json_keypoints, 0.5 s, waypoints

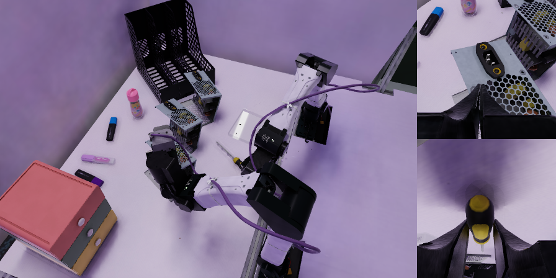R 159 19 22, 14 -9 -99, 50 86 -1, 26. L 409 138 169, 60 -78 -20, -79 -61 0, 0. Camera 84 595 942, 21 -57 -80, -94 -35 0
{"right": {"points": [142.9, 30.1, 140.4, 147.7, -0.5, 22.2, 170.6, 39.1, 21.8]}, "left": {"points": [337.6, 230.8, 192.4, 401.5, 131.4, 168.8, 417.3, 143.6, 168.9]}}

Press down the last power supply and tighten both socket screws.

{"right": {"points": [143.1, 30.2, 140.4, 144.7, -6.4, 22.6, 173.9, 43.5, 21.7]}, "left": {"points": [337.3, 230.8, 193.4, 401.1, 131.7, 169.0, 417.0, 143.9, 168.9]}}
